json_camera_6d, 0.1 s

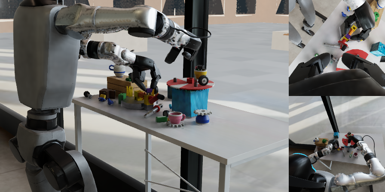R 82 -114 1277, -47 64 60, 36 -48 80, 21, tips -25 65 124, -24 92 117, -53 38 50. L 13 -25 1432, 22 96 -19, 88 -12 45, 20, tips 21 70 121, 22 94 123, 50 39 48. Camera 372, 1 -97 -22
{"right": {"position": [0.082, -0.114, 1.277], "rotation": [-0.804, -0.595, 0.003, 0.361, -0.483, 0.798], "gripper": 0.021, "thumb": [-0.025, 0.065, 0.124], "index": [-0.024, 0.092, 0.117], "middle": [-0.053, 0.038, 0.050]}, "left": {"position": [0.013, -0.025, 1.432], "rotation": [-0.414, 0.264, 0.871, 0.883, -0.115, 0.455], "gripper": 0.020, "thumb": [0.021, 0.070, 0.121], "index": [0.022, 0.094, 0.123], "middle": [0.050, 0.039, 0.048]}}

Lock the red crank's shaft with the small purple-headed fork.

{"right": {"position": [0.082, -0.114, 1.278], "rotation": [-0.804, -0.595, 0.001, 0.359, -0.484, 0.798], "gripper": 0.027, "thumb": [-0.025, 0.065, 0.124], "index": [-0.024, 0.092, 0.117], "middle": [-0.053, 0.038, 0.050]}, "left": {"position": [0.013, -0.023, 1.431], "rotation": [-0.423, 0.264, 0.867, 0.881, -0.105, 0.462], "gripper": 0.000, "thumb": [0.021, 0.070, 0.121], "index": [0.023, 0.095, 0.123], "middle": [0.050, 0.039, 0.048]}}
